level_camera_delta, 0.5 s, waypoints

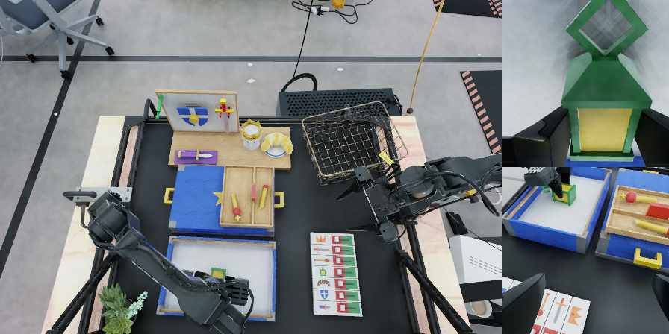R 243 699 191, -81 56 -19, -24 0 97, 77. L -98 857 39, 4 96 26, -99 1 14, 38. Camera 910, 0 91 42, 100 0 0

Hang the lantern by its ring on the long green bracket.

R500500500500500500501 L500455500500500500462
